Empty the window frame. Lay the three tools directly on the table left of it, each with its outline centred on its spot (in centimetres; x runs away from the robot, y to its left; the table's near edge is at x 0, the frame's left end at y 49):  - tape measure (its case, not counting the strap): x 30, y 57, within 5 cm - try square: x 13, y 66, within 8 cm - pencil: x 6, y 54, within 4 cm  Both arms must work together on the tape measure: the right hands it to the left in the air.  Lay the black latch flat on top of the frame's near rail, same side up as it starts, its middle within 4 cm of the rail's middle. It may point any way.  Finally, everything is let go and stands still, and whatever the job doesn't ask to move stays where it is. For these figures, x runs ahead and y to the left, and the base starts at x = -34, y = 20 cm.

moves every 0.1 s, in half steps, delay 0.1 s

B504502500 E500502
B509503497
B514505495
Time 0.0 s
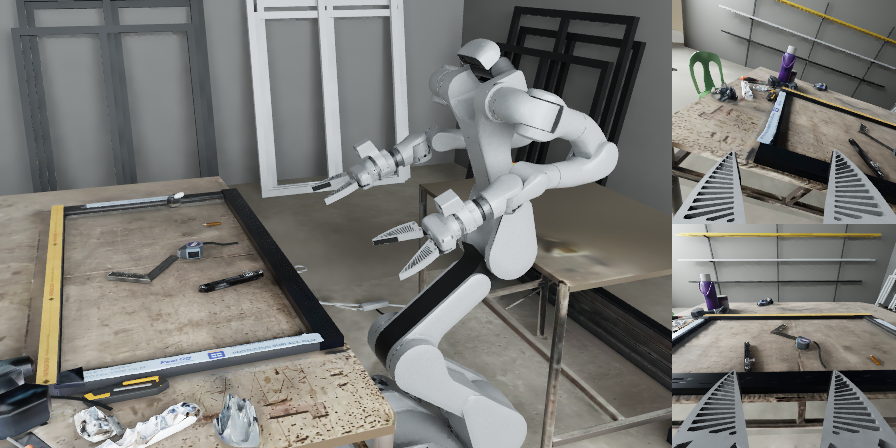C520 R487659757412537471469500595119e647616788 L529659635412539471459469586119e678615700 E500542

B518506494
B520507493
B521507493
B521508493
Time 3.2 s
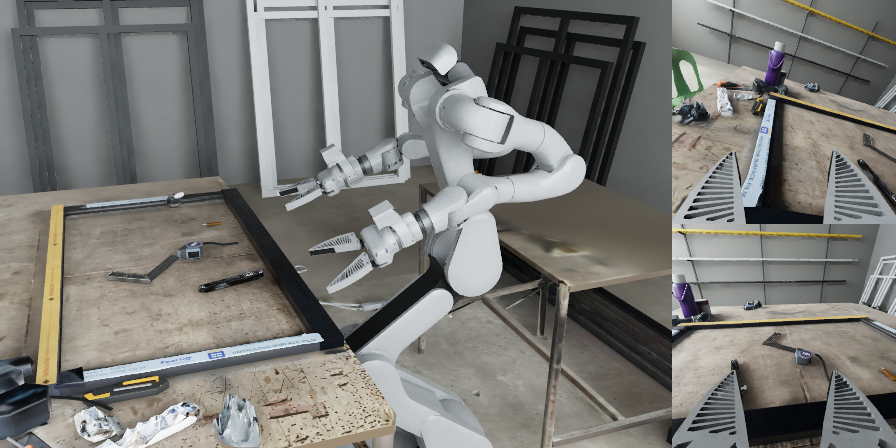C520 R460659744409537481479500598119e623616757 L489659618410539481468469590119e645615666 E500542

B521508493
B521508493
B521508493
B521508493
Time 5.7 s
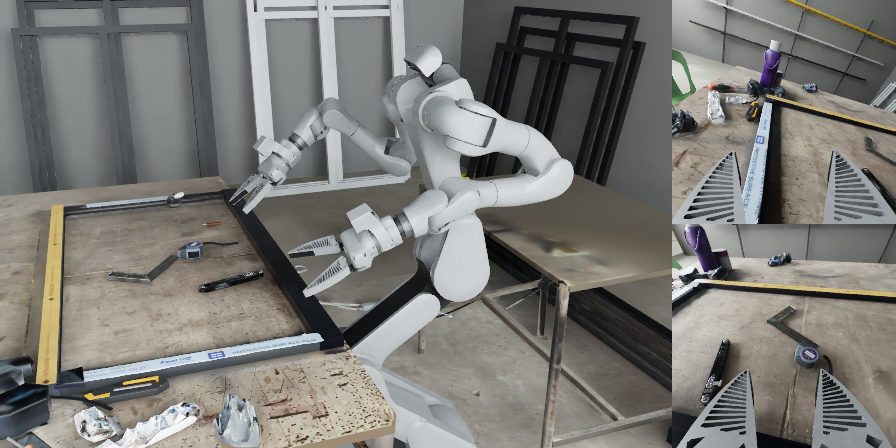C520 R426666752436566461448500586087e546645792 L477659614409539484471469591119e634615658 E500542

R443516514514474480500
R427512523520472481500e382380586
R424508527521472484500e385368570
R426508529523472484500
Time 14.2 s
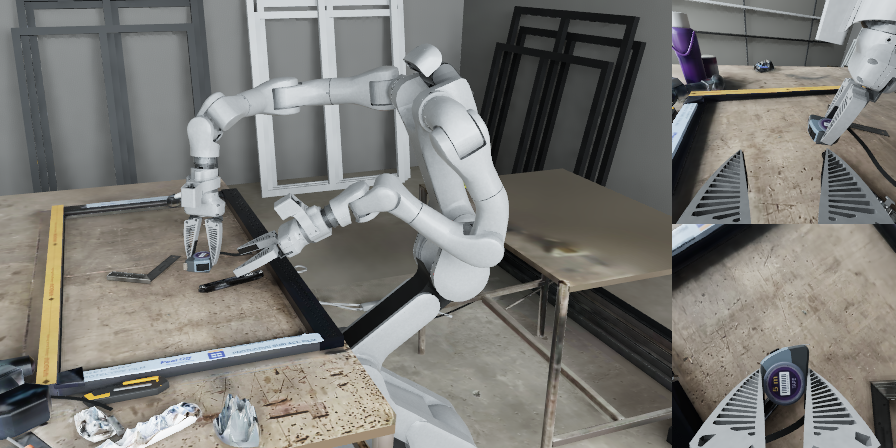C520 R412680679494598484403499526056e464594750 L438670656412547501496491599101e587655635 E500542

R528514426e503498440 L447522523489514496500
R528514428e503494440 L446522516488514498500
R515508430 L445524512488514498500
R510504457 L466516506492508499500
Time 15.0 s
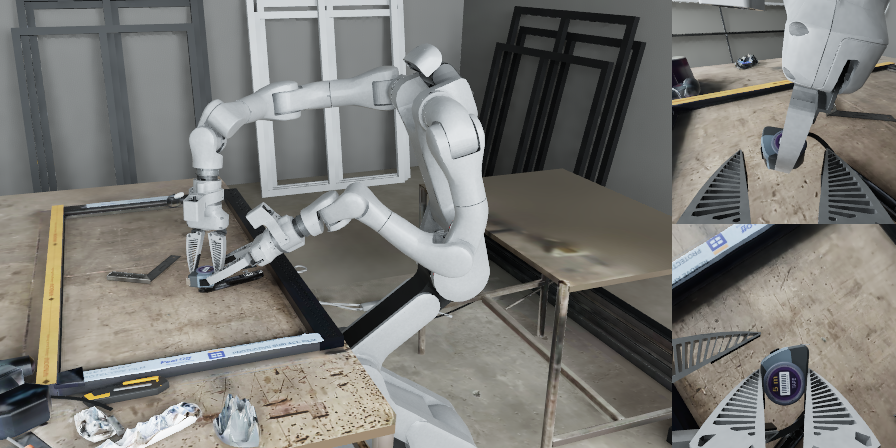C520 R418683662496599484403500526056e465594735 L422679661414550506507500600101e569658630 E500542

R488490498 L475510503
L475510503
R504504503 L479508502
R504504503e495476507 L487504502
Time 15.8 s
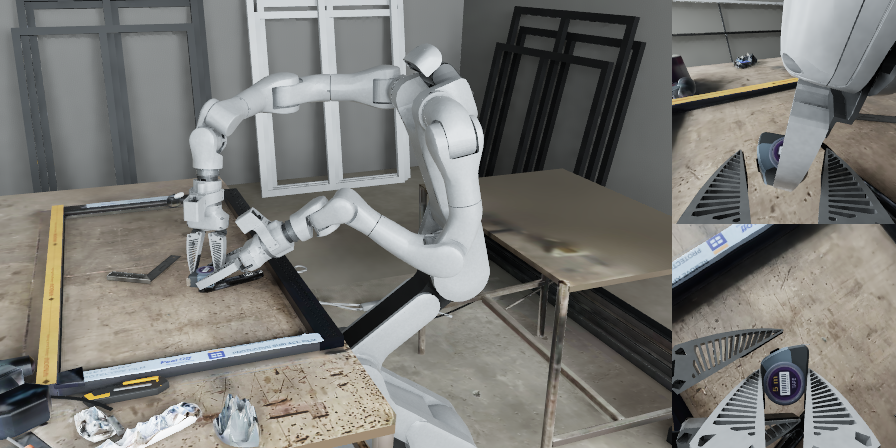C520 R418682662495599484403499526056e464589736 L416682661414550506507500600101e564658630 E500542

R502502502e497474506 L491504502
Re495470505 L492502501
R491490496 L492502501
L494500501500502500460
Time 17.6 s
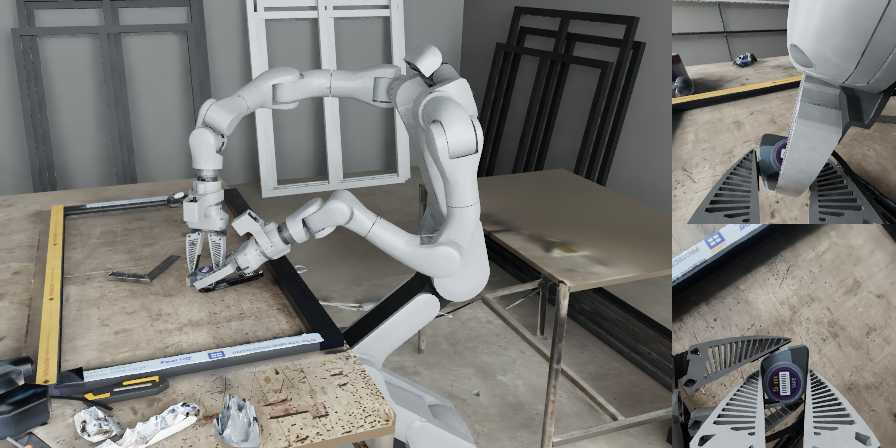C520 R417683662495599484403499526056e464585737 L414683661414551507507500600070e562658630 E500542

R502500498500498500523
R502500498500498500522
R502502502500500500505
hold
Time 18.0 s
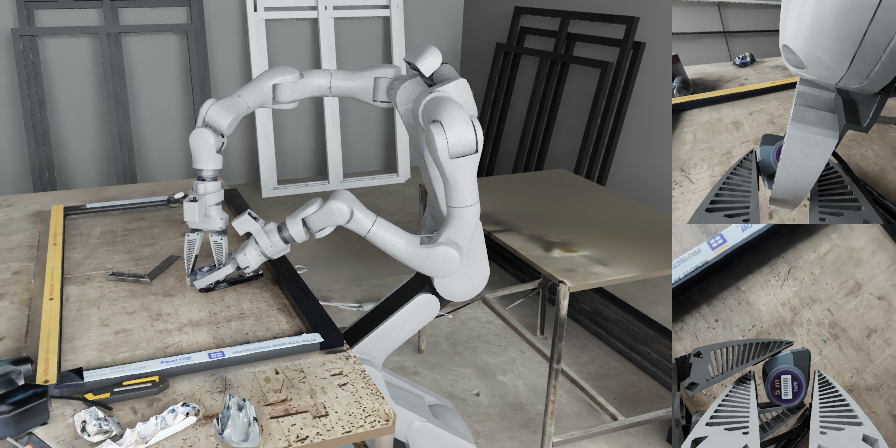C520 R418683662495599484403499525077e464585737 L414683662414550507508499600070e562658630 E500542

hold
hold
R502472502
R502444502
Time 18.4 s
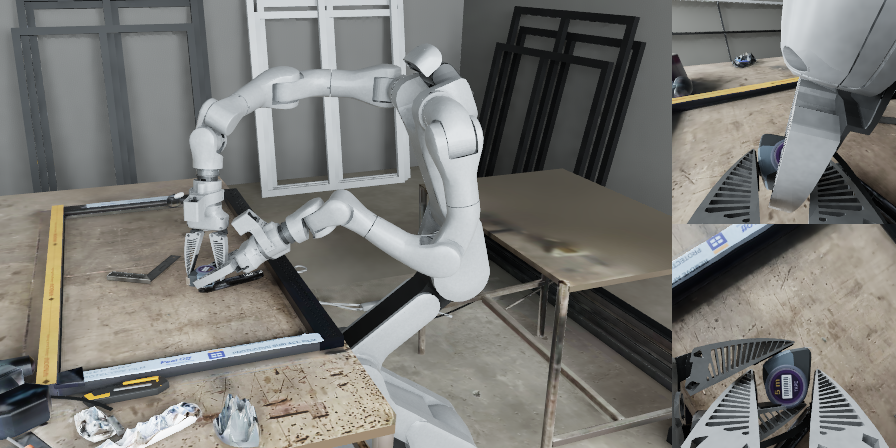C520 R418682662495599484403499525077e464584737 L414683662414550507508499600070e562658630 E500542

R498424500
R496420499
R496424499e502434498
R499456504502490502482e500440510 L509500473
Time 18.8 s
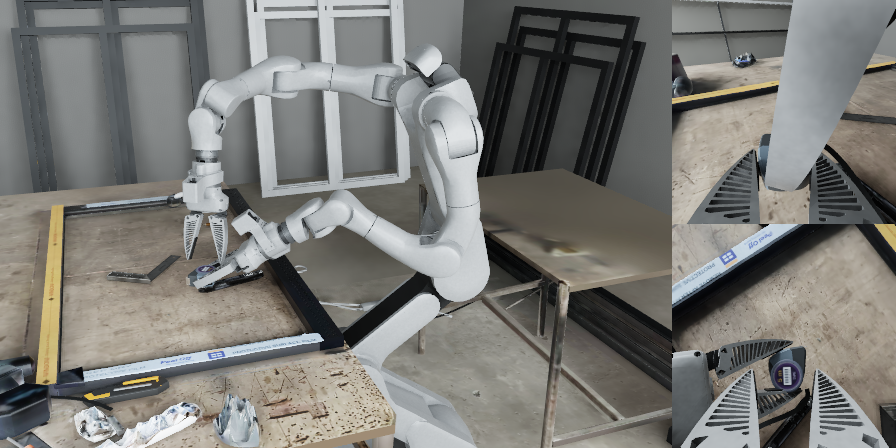C520 R419670662496599484403500525077e463577738 L414683662414550507508499600070e562658629 E500542

R491478506501480508482 L516498448498502500490
R497494508501474508490 L522498435
R497500514501476506500 L527500434
R500500512501476506500 L529500432500504498490
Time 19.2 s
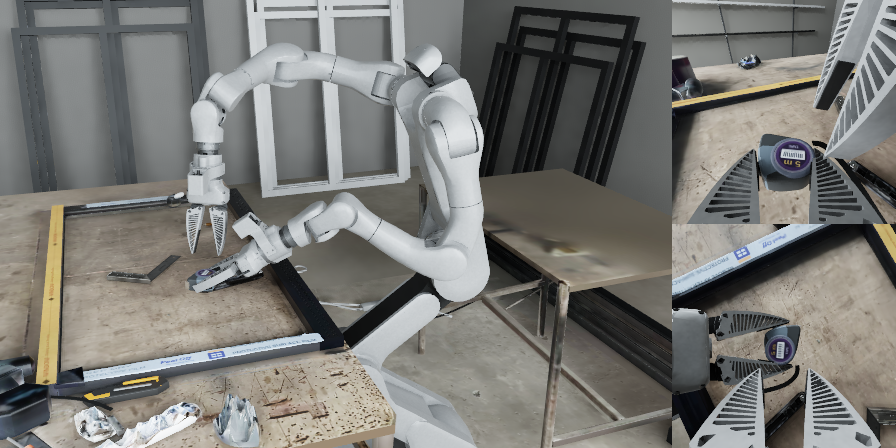C520 R419666664495599484401497512057e463569741 L416682651414550507508500600070e566657624 E500542

R499498508499484506500 L522502459
R501498508499484506500 L520502459
R497502514501480506500e502478521 L524498447
R501502514503476507500e502476521 L527498430498502500490
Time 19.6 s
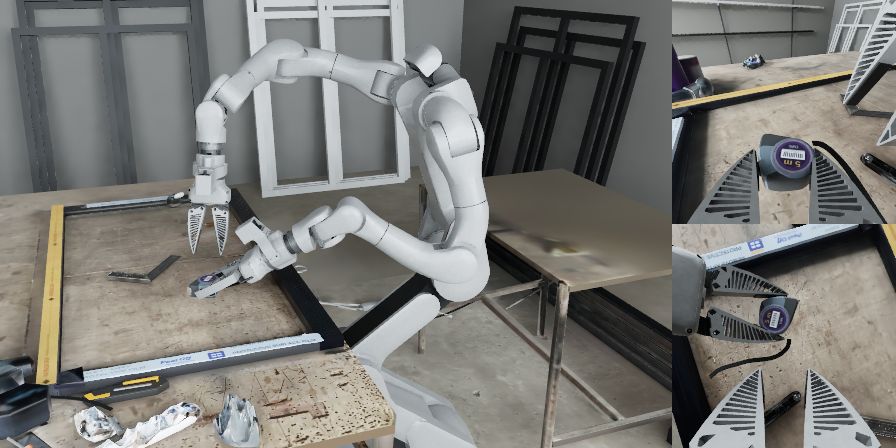C520 R419667666494598484400494499057e463567746 L419680640414550508509499600070e570655617 E500542

R497494506501484506500 L520502459
R499498506501484504500 L518500459
R500502512501478504500 L522496447500504498490
R502502513501476506500 L525496431
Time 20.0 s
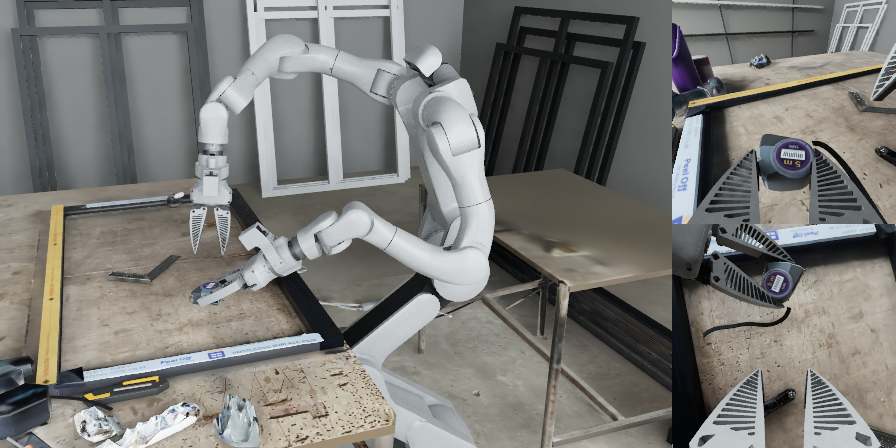C520 R419668668493598484402490485057e464564749 L423680629414550509510500599070e575653612 E500542

R501500508501484504500 L518498459
R501502508501484504500 L517502461500504500490
R500502512501478506500 L522502447
R501504514503476507500 L525508429
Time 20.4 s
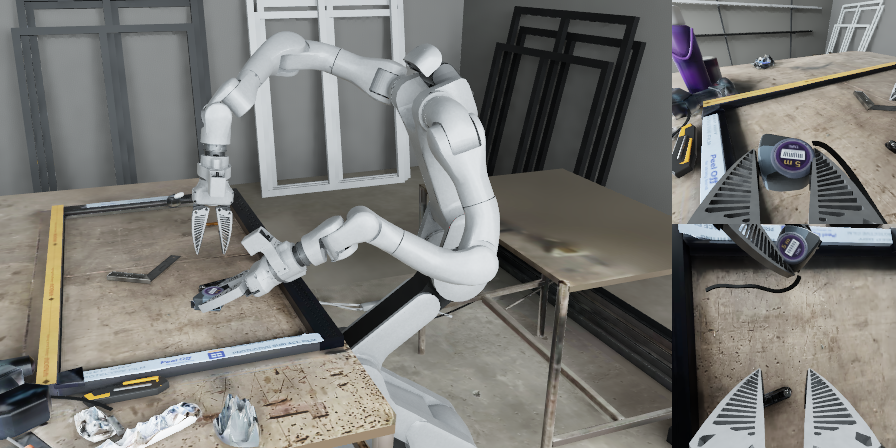C520 R420669670492598484405487472057e464563752 L426678618414550511512500599070e580650606 E500542

R501500508501484504500 L520508459
R501500508501484504500 L518510459
R500504512501480504500 L522510445500504498490
R504504513503476507500 L525514429
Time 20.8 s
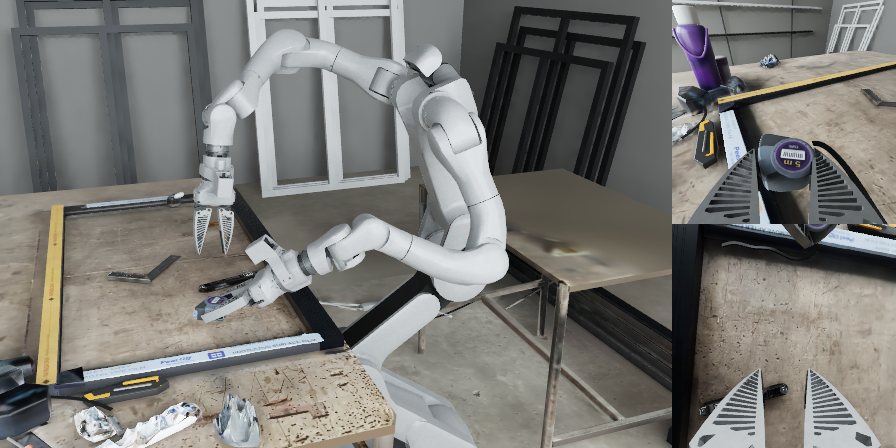C520 R420670672491598484410485459057e465561755 L429679606414550511513500599070e584646602 E500542

R502502509501484504500 L518512457
R502500509501484504500e501504516 L518512459500502500490
R500504512503480505500 L520510445
R506508511501476504500 L525516429500502498490
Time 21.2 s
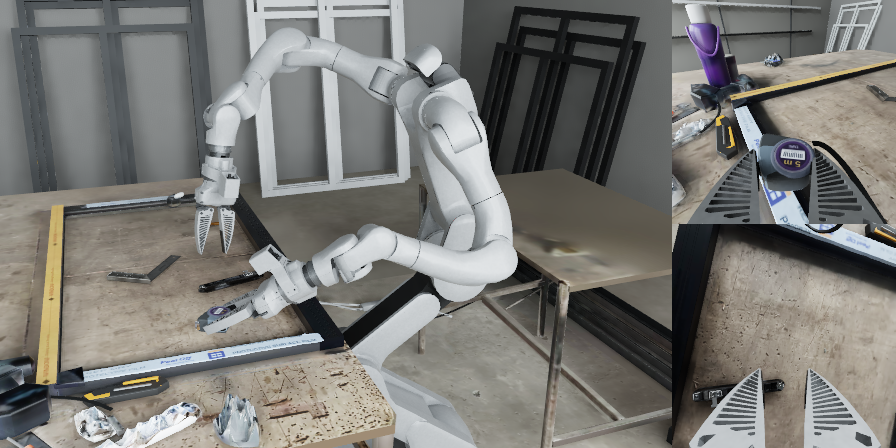C520 R420670674489598484417482447057e465560759 L433680595414550512514500599070e588643598 E500542

R504506509502484502500 L518512457
R502502511501484504500 L516514456
R502504513503478507500 L520518447500504500490
R504506513503476507500 L525524431
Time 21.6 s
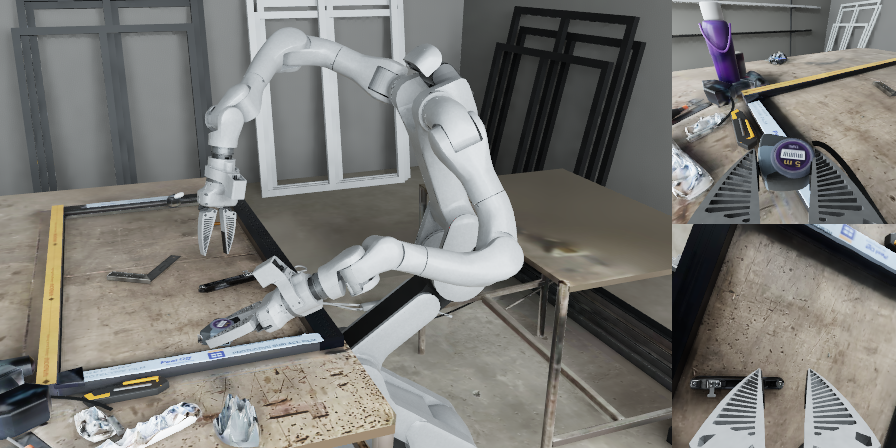C520 R421672677488598484425481436057e466560761 L436682584414550513515500599070e590639595 E500542

R501502506501484504500 L516518456
R500502510501482504500 L512532466
R501506514503474507500 L515548464
R504506513503476505500 L515552462
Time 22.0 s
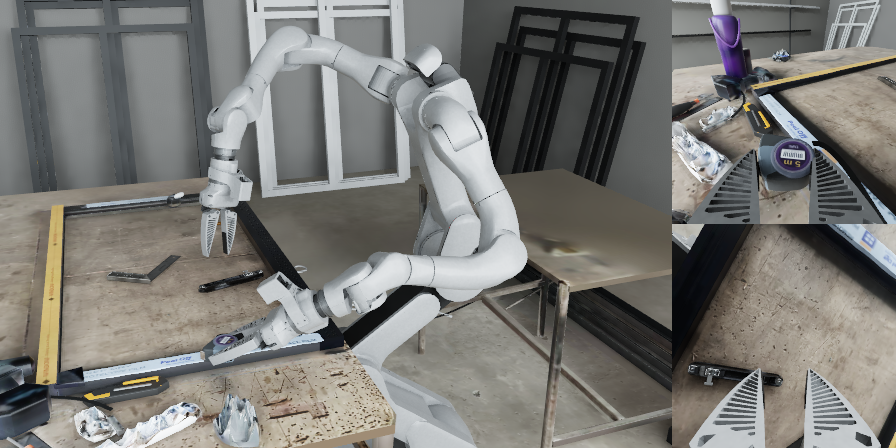C520 R422673679487598484436480426057e466559764 L439687575414550514516500599070e591637593 E500542

R504506513503472507500 L510550481
R503510519504466509500 L503552494
R507510520504462509500e506506523 L500542498
R507510518505462507500e504508521 L500532498
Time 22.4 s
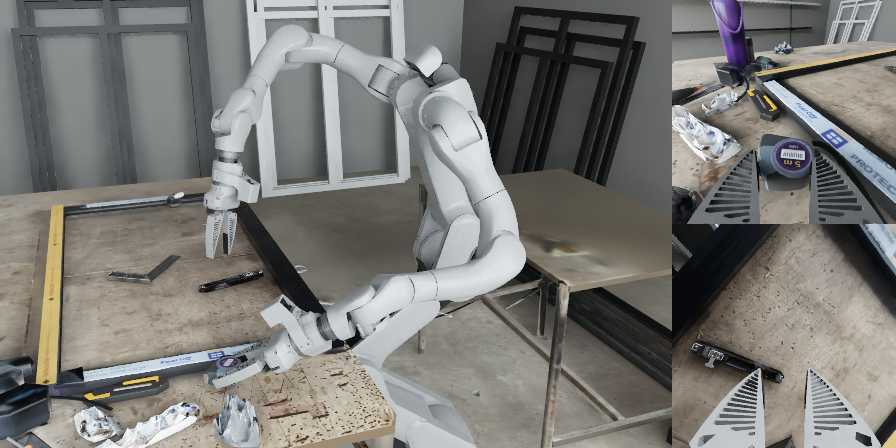C520 R422675682485598484455479413057e467559767 L440697571415550514516500599070e590638593 E500542

R510514520507464507500 L500516500500502500525
R510518522507464507500 L500506502500502500525
R507514520505462507500 L500500500500500500524
R507512520507462507500 L502502500500500498506
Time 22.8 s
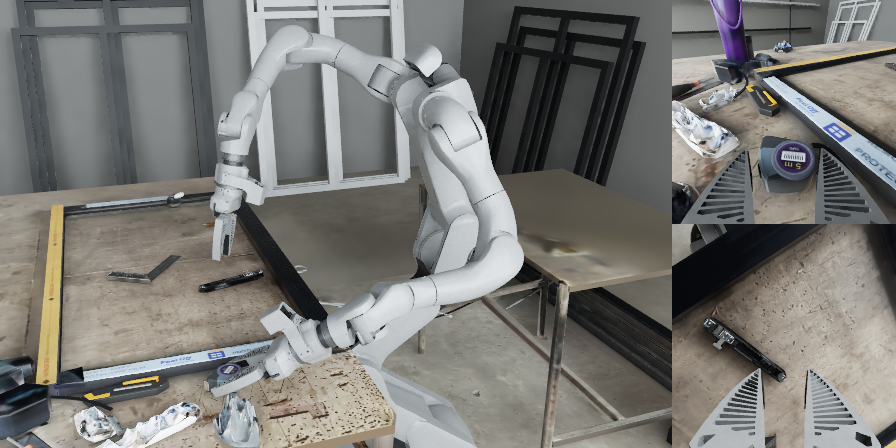C520 R424679686484598485481482404057e468559770 L440700571414550514517500599090e590638593 E500542

R505512519506462509500 L519488497
R507512520506462509500e503504515 L534470492
R507512518505468507500e503508515 L550464491500498498500
R510514514505472505500 L559464491500496498500
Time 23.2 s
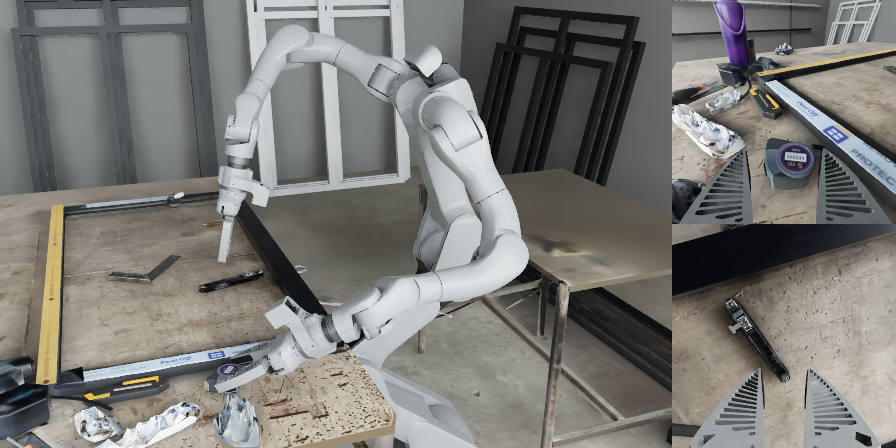C520 R424681690481597485508486401057e469559772 L444695569414549513516501599093e593637593 E500542

R510514514506474503500 L563466491502494498500
R508512514506476503500 L563468489502490498500
R504510513505476505500 L563468489502486498500
R502510513505474507500 L563468487502482498500
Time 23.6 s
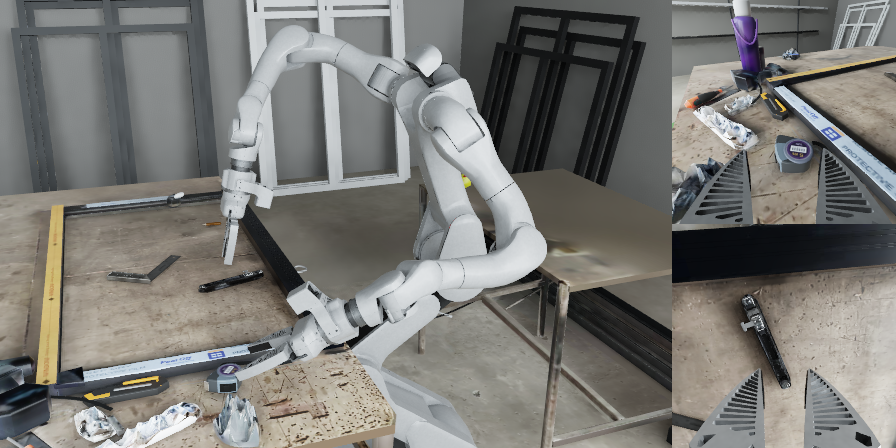C520 R426684693481597485526490404057e469559773 L454686565413549508510501599093e604634597 E500542

R506512513505474505500 L564470485502482498500
R506512513505474505500 L564470485502482498500
R505510515505476505500 L564470485502482498500
R506510513505478505500 L564468483502482498500
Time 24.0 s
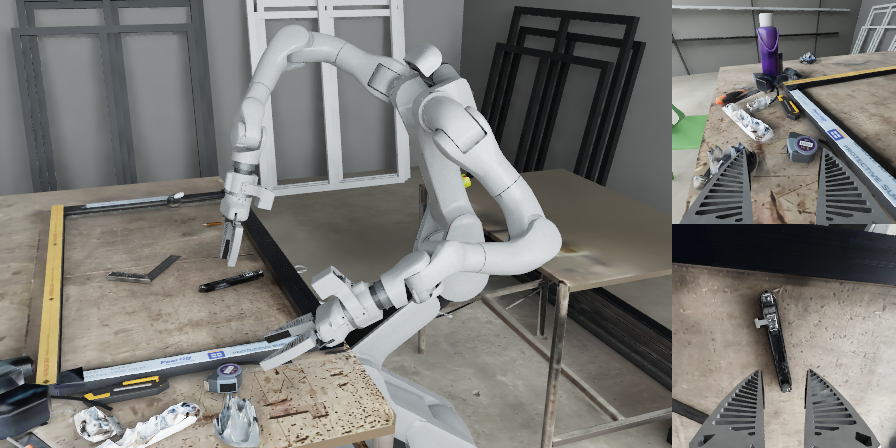C520 R426686696480597485543495410057e470559774 L466677561413548497497501600093e614632605 E500542

R504510511505480505500 L564468481502482498500
R504510511503480505500e501508508 L562470483500482498500
R505504507502488502500e501508508 L562470483500482498500
R506502501 L562468481502484498500
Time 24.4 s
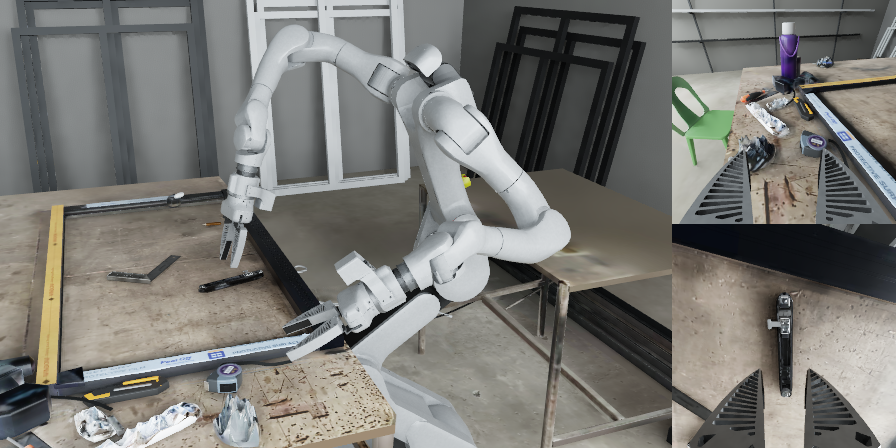C520 R426688698478596485555500417057e470559774 L477669556413548486485501599093e621630614 E500542

L562470481502484498500
L561470481502482500500
L562470481502482500500
L563470479502482498500
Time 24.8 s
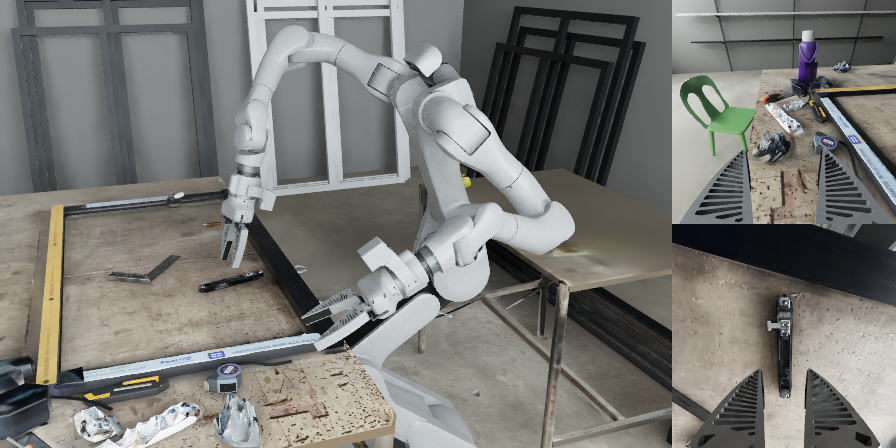C520 R427688698478596485556500417057e470559775 L487662552415548477475501597093e626628622 E500542

L561470479502482498500
L561468481502482500500
L561468481500482500500
L559470478500482498500
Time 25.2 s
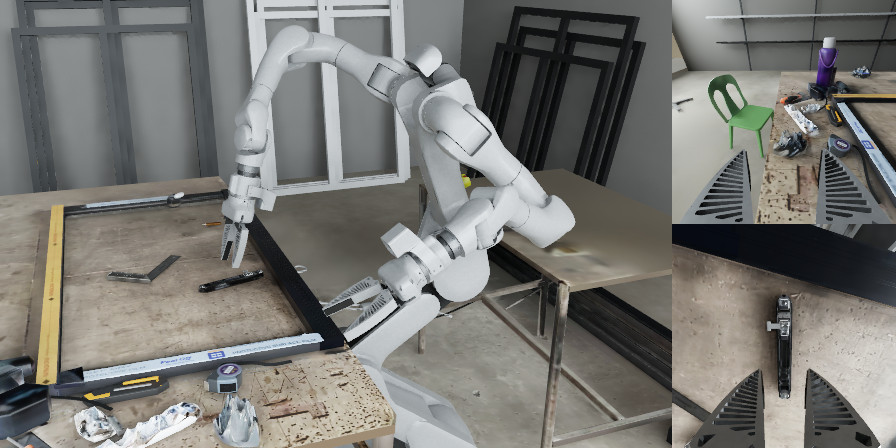C520 R427688698478596485556499417057e470559775 L501654546419547465461501592093e629627632 E500542

L557470480502482498500
L550472483502486500500
L534482490502490500500e509488520
L526488493502492500500
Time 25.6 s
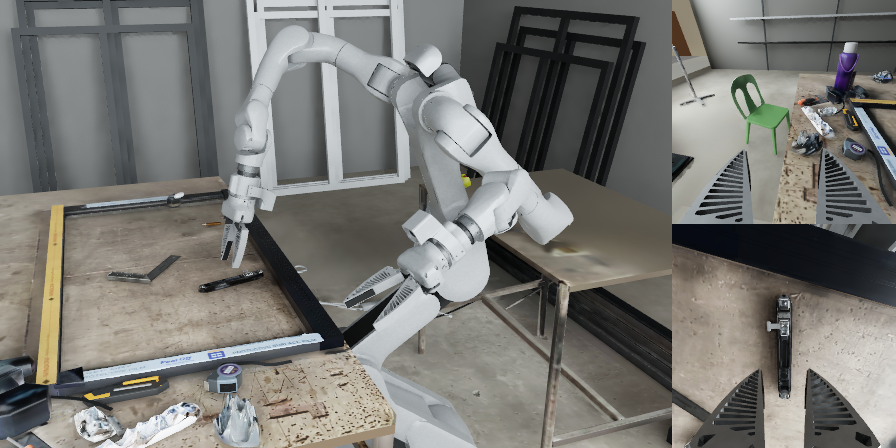C520 R427688698478596485556499417057e470559775 L511647542423547457451500587093e630626638 E500542

L528490491500492498500
L526490493500492498500
L519492495e513482508
L515494497502496500500e517474507
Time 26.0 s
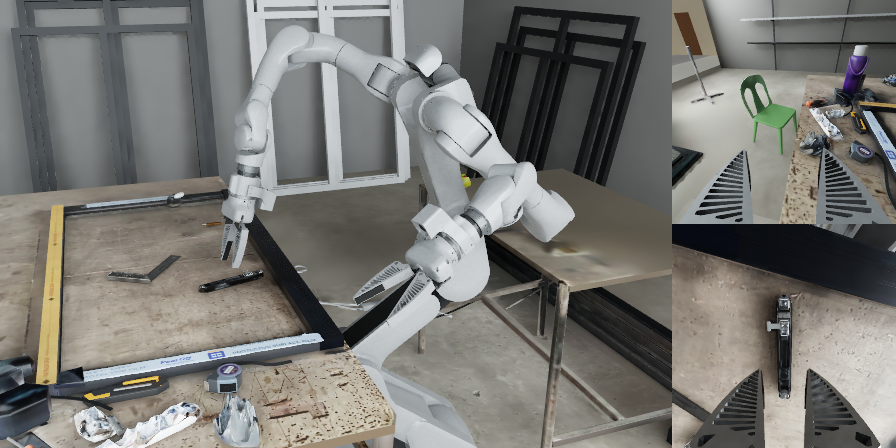C520 R427688698478596485556499417057e470559775 L516644540425547453447500585093e630625640 E500542

L518496493
L515498497500496500500
L511496498
L509496498e514478503
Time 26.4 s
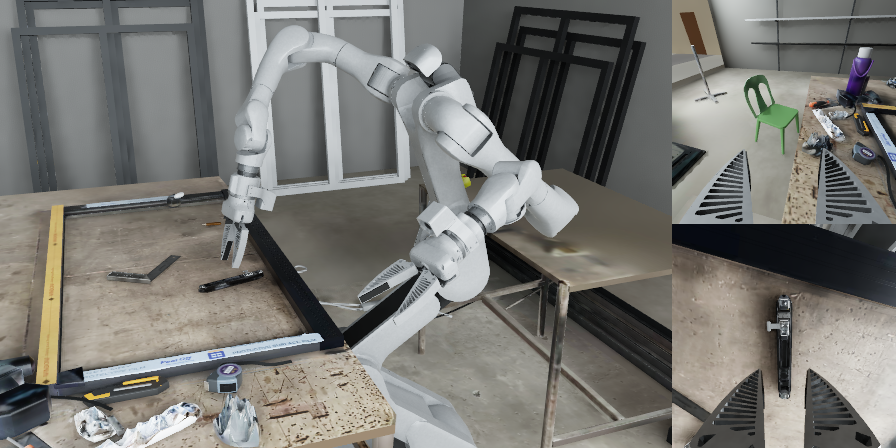C520 R427688698478596485556499417057e470559775 L519643539426547451444500583093e633622641 E500542

L509496498500498498500e516474499
L511498496
L506500499
L504504503
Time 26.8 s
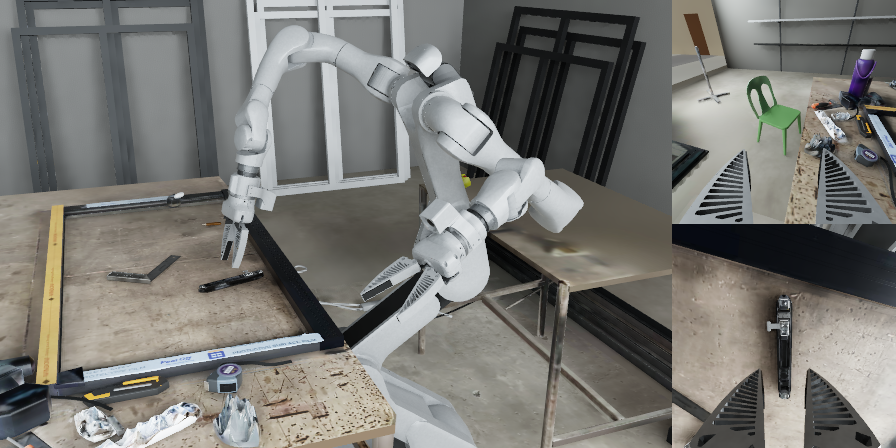C520 R427688698478596485556499417057e470559775 L520641538427547450443500582093e634619641 E500542

L504506503
L504506503
L504504503
L502504502
L502504502
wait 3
R500520500
R500540500
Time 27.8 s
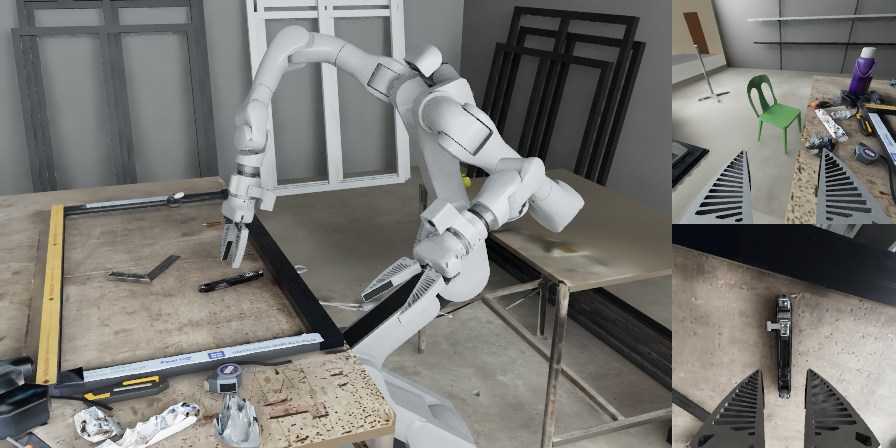C520 R427689698478596485556500417057e470560775 L520642538427547450443500582093e634619641 E500542

R502554500
R504556501
R502544500
R502534500
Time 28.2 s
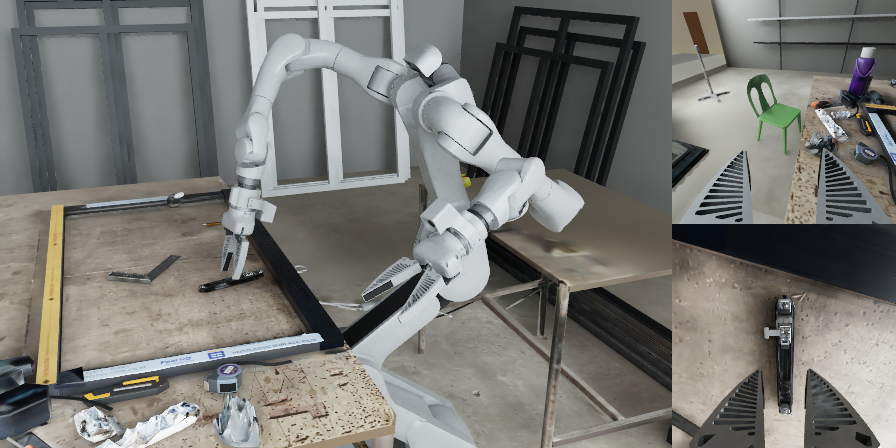C520 R427697698478596485556500417057e468565773 L520642538427547450443500582093e634619641 E500542

R502524500
R502518500
R500512500
R500508500
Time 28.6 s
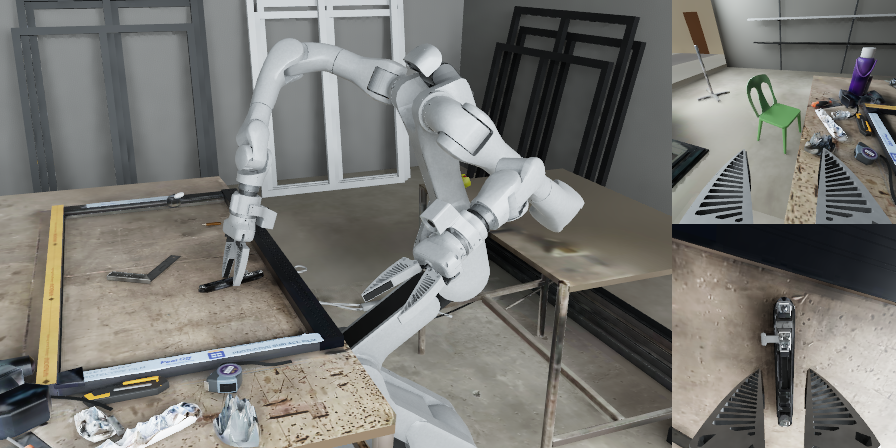C520 R427702698479596485556500417057e468567773 L520642538427547450443500582093e634619641 E500542

R500506500500500500460
R500504500500500500460
R500502500500500500460
R500500500500500500474
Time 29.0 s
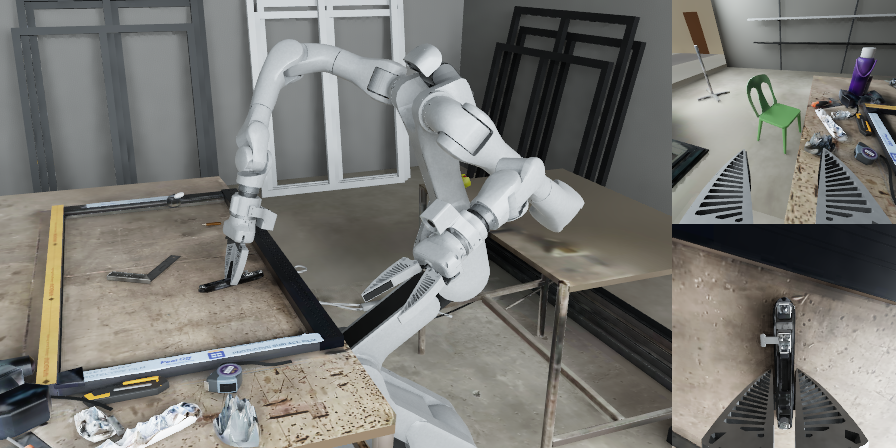C520 R427702698479597485556500417026e468568772 L520642538427547450443500582093e634619641 E500542

R500500500500500500475
R500502500500500500475
R500480500
R500456500
R498426500
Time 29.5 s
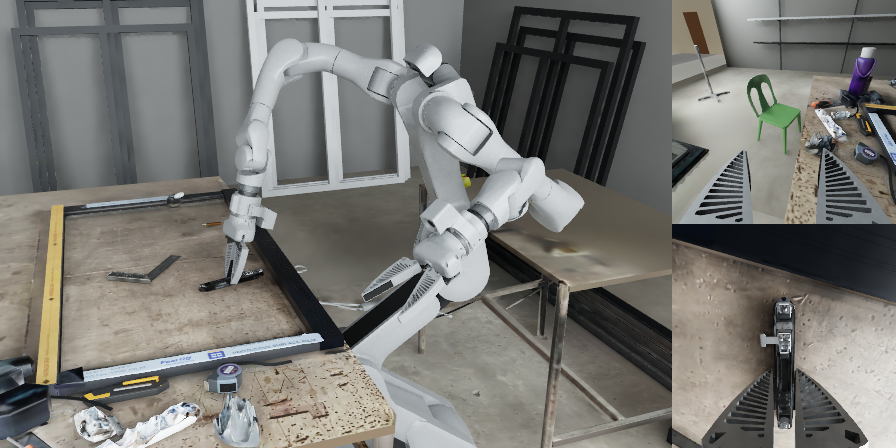C520 R427701698479597485556500417026e468567773 L520642538427547450443500582093e635619641 E500542

R496406497e516460523
R494436497e511478518
R498478502
R504498503
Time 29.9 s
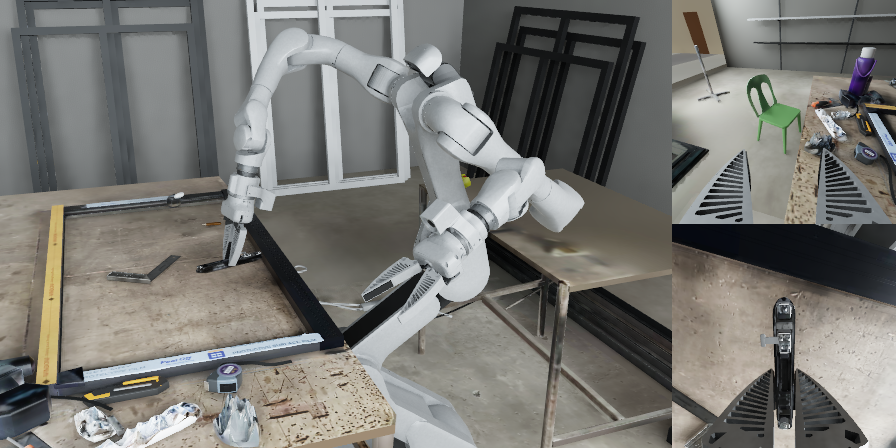C520 R426688698478597485556500417025e470561776 L520642538427547450443500582093e635619641 E500542

R502498500
hold
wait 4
R504500509500510500490
R509498520500520500490
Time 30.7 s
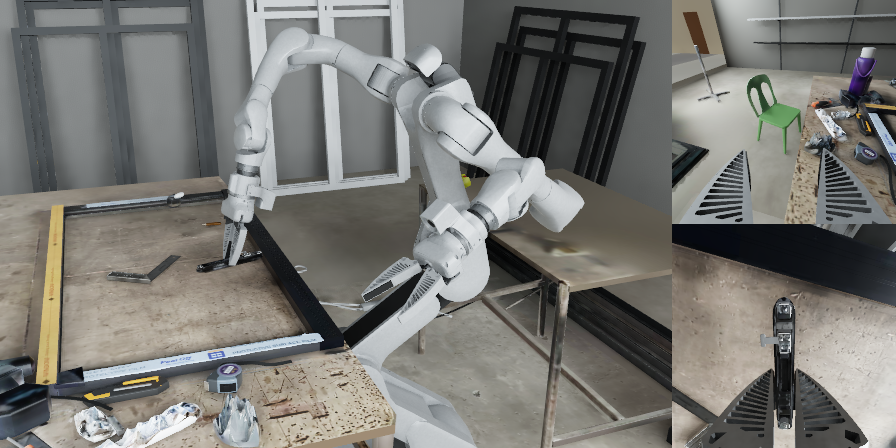C520 R427688698478597485555500416025e470561776 L520642538427547450443500582093e635619641 E500542

R509496530500530500490
R510494536500538500490
R511492539500540502490
R511490539498540502490
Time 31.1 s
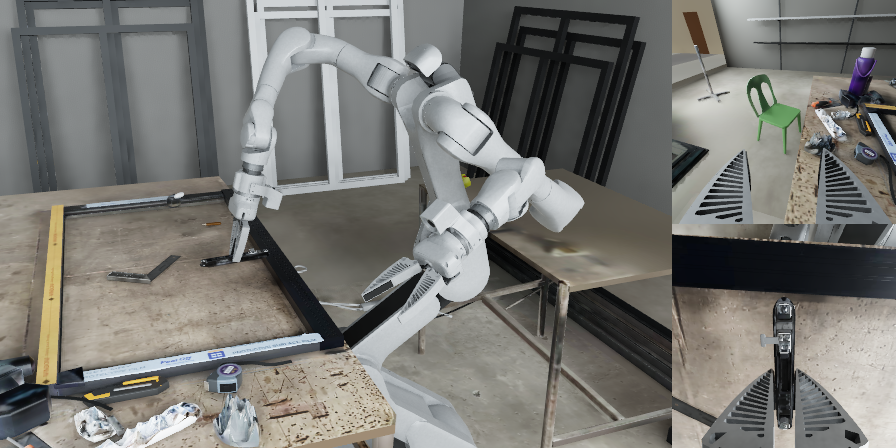C520 R430687705476597491535500406025e472561780 L520642538427547450443500582093e635619641 E500542

R511488539498540502490
R511488541500542502490
R511488541500542500490e517518532
R511488541500542500490e517518530
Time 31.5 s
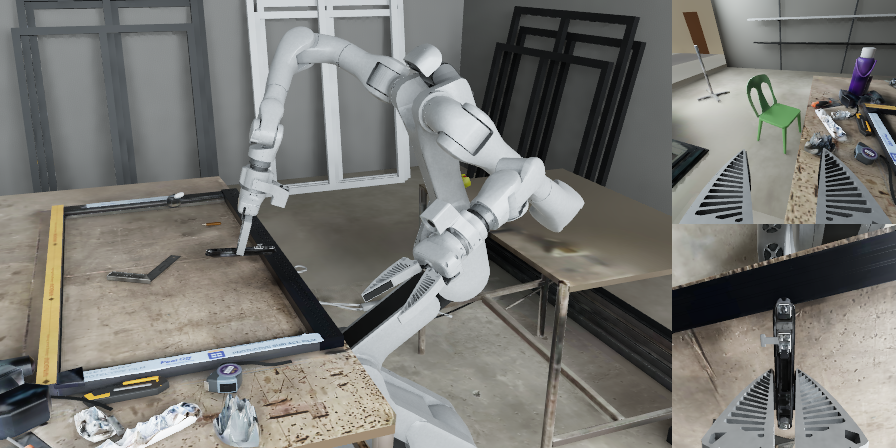C520 R432685713474597498508500400025e476562786 L520642538427547450443500582093e635619641 E500542

R515492539498542500490
R515494539498540502490
R513494541500540502490
R513496541500542500490
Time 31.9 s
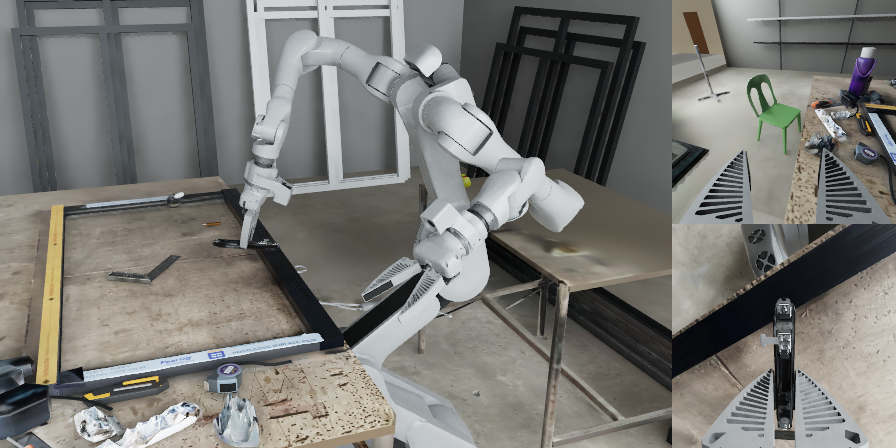C520 R435684722475597505479500402025e478564791 L520642538427547450443500582093e635619641 E500542

R513498541500542500490
R515500541500542502490e505496505
R515504539500540502490e504494503
R509502538500540502490
